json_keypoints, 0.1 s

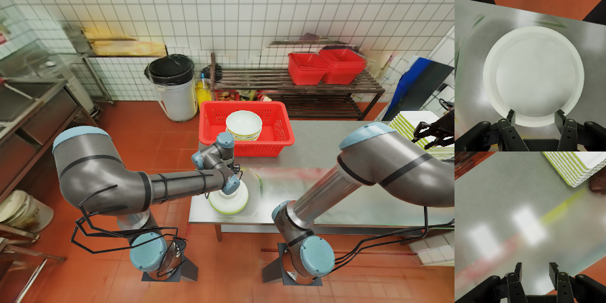R 412 -813 352, 8 2 -100, -54 -84 -7, 47. L 386 31 85, 0 0 -100, -17 99 0, 65. Camera -112 10 932, 63 2 -78, 2 -100 -1
{"right": {"points": [402.2, -816.0, 471.4, 430.2, -785.1, 354.0, 394.4, -841.2, 349.6]}, "left": {"points": [385.7, 31.0, 205.2, 378.6, 72.6, 85.1, 393.1, -10.9, 85.2]}}

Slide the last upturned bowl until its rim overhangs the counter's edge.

{"right": {"points": [402.1, -816.1, 471.6, 430.2, -785.2, 354.3, 394.4, -841.3, 349.9]}, "left": {"points": [365.3, 26.8, 201.0, 358.0, 68.2, 80.9, 372.4, -15.2, 81.1]}}
